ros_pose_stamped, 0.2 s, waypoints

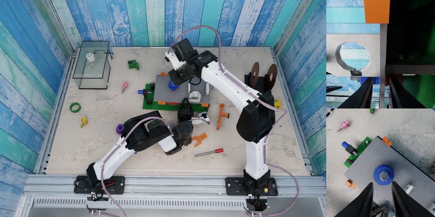R 410 -1 186, 42 32 -85, 60 -80 -1, 27. L 350 -52 81, 100 -7 1, 1 -2 -100, 23. Camera -177 29 949, 49 2 -87, 2 -100 -2
right_pose: {position: {x: 0.4104, y: -0.0014, z: 0.1862}, orientation: {x: -0.914, y: -0.301, z: -0.257, w: 0.089}}
right_gripper: {position: 0.0268}
left_pose: {position: {x: 0.3496, y: -0.0522, z: 0.0811}, orientation: {x: -0.485, y: 0.510, z: -0.523, w: 0.482}}
left_gripper: {position: 0.0230}

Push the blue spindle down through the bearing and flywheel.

right_pose: {position: {x: 0.4103, y: -0.0014, z: 0.1860}, orientation: {x: -0.914, y: -0.301, z: -0.257, w: 0.089}}
right_gripper: {position: 0.0264}
left_pose: {position: {x: 0.3513, y: -0.0510, z: 0.0800}, orientation: {x: -0.485, y: 0.510, z: -0.519, w: 0.485}}
left_gripper: {position: 0.0221}
